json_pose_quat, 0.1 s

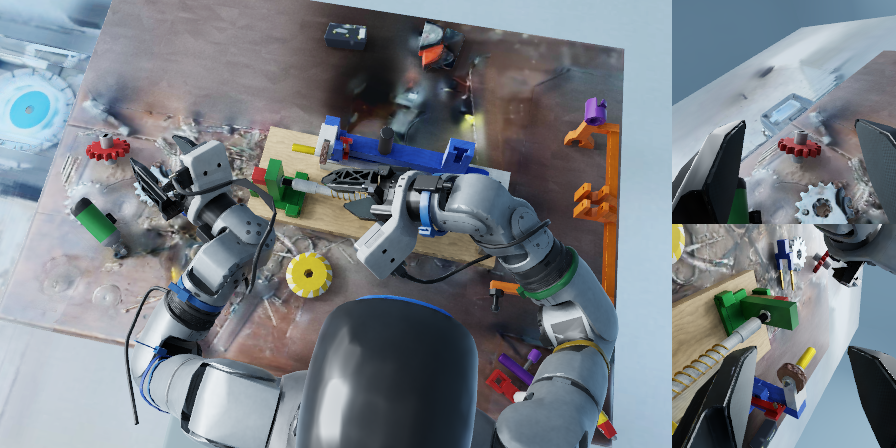R 259 83 169, 12 83 -54, 16 53 84, 52. L 279 319 145, 56 83 -3, 76 -53 -37, 61. Camera -1 41 859, 31 6 -95, 19 -98 0
{"right": {"position": [0.259, 0.083, 0.169], "rotation": [0.016, 0.098, 0.873, 0.477], "gripper": 0.052}, "left": {"position": [0.279, 0.319, 0.145], "rotation": [0.437, -0.685, -0.211, -0.544], "gripper": 0.061}}

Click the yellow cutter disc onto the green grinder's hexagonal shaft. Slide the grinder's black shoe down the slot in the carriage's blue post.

{"right": {"position": [0.248, 0.084, 0.165], "rotation": [0.048, 0.018, 0.899, 0.434], "gripper": 0.082}, "left": {"position": [0.260, 0.336, 0.133], "rotation": [0.372, -0.705, -0.282, -0.534], "gripper": 0.062}}
